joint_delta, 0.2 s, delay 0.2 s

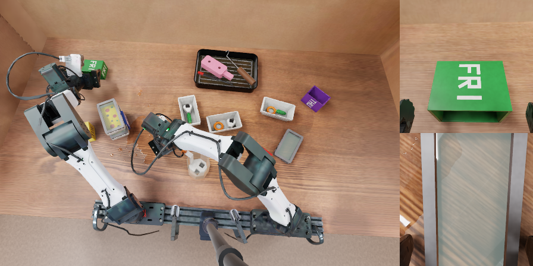R joints 60 130 95 -38 6 20, 264 166 19, 24 19 -95, 62 -79 0, 89. L joints 35 130 84 14 31 19, 529 516 79, 88 -1 -47, -2 -100 0, 94. Camera -19 39 858, 37 1 -93, 6 -100 1

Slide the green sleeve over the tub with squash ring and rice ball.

R500500500500500500501 L494527522502493496501
